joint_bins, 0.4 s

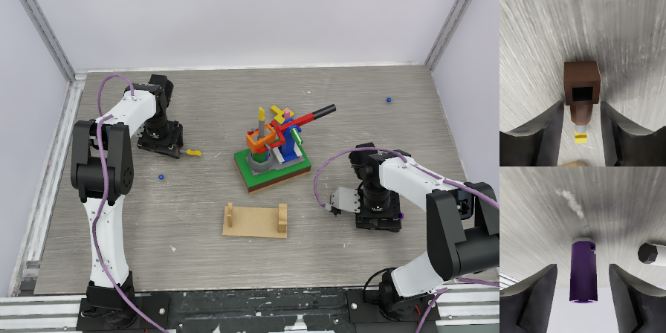R joints 11 86 44 -53 14 -69, 202 -339 36, -4 -25 -97, 99 -16 0, 52. L joints -9 128 99 -56 -6 -88, 437 219 15, 10 8 -99, 98 -19 8, 35. Camera -182 16 959, 51 -1 -86, -3 -100 -1

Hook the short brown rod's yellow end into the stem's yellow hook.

122 140 143 122 123 155 150 131 131 137 122 136 130 103
